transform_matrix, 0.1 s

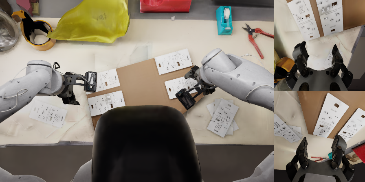R 380 -222 80, -1 11 -99, 78 62 6, 85. L 350 219 82, 2 -33 -94, -100 1 -3, 82. Camera 118 2 1316, 19 0 -98, 0 -100 0
right matrix: -0.627 0.779 -0.006 0.380 0.774 0.624 0.107 -0.222 0.087 0.062 -0.994 0.080; gripper: 0.085
left matrix: -0.023 -1.000 0.020 0.350 -0.944 0.015 -0.329 0.219 0.328 -0.026 -0.944 0.082; gripper: 0.082

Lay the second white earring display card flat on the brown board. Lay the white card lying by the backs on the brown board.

right matrix: -0.745 0.666 -0.039 0.326 0.662 0.745 0.078 -0.273 0.081 0.033 -0.996 0.081; gripper: 0.090
left matrix: -0.135 -0.990 -0.028 0.316 -0.935 0.137 -0.328 0.271 0.329 -0.019 -0.944 0.081; gripper: 0.088
